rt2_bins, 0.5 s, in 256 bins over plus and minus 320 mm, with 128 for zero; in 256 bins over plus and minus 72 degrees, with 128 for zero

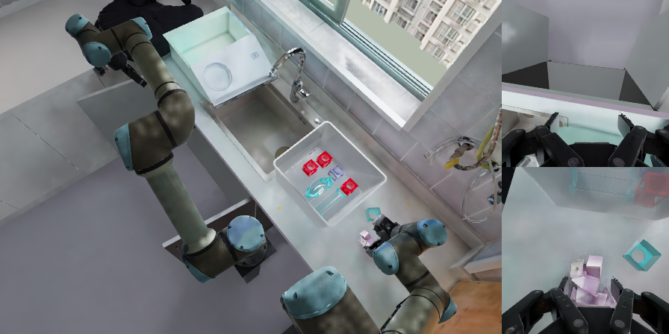R 364 -61 776, -3 20 -98, 99 15 0, 68. L 36 976 898, 33 -18 -93, -5 98 -20, 88. Camera -132 8 1928, 26 34 -91, 80 -60 0

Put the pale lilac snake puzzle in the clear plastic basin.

0 127 130 118 128 128 128 57 128 128 128 128 128 128 0
